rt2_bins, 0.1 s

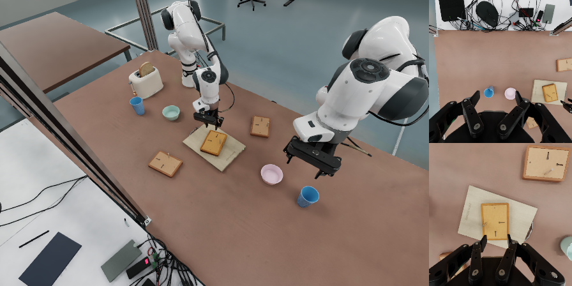R 395 -5 159, -2 0 -100, 27 -96 0, 56. L 587 514 478, 9 -1 -100, 2 -100 1, 89. Camera 1017 493 1056, -48 -37 -80, -60 80 -1

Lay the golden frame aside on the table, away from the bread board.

0 127 131 126 128 128 128 98 128 128 128 128 128 128 0
